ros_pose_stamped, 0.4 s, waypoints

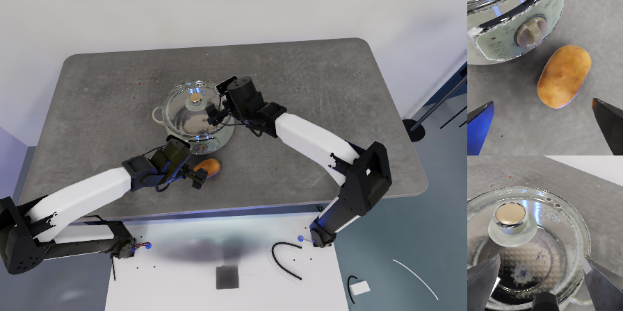R 376 -12 214, 68 46 -57, 55 -83 -1, 73. L 215 98 107, 47 -26 -84, -53 -85 -4, 88. Camera -148 -31 867, 46 -1 -89, -5 -100 -1
right_pose: {position: {x: 0.3757, y: -0.0117, z: 0.2142}, orientation: {x: -0.849, y: -0.254, z: -0.443, w: 0.139}}
right_gripper: {position: 0.0730}
left_pose: {position: {x: 0.2150, y: 0.0979, z: 0.1067}, orientation: {x: 0.921, y: -0.270, z: 0.274, w: 0.059}}
left_gripper: {position: 0.0880}

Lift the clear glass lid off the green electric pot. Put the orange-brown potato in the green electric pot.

right_pose: {position: {x: 0.3918, y: 0.0317, z: 0.2224}, orientation: {x: -0.849, y: -0.308, z: -0.403, w: 0.147}}
right_gripper: {position: 0.0721}
left_pose: {position: {x: 0.2096, y: 0.0756, z: 0.1053}, orientation: {x: 0.925, y: -0.298, z: 0.225, w: 0.070}}
